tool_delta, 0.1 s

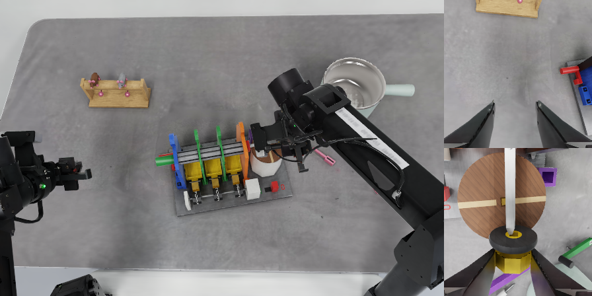R 127 722 351, -3 97 25, -16 -25 95, 29. L -325 652 259, 10 80 59, 99 -12 0, 33. Camera 866, -3 91 41, 100 3 0

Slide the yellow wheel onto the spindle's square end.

R506497502502501499471 L500500500500500500501
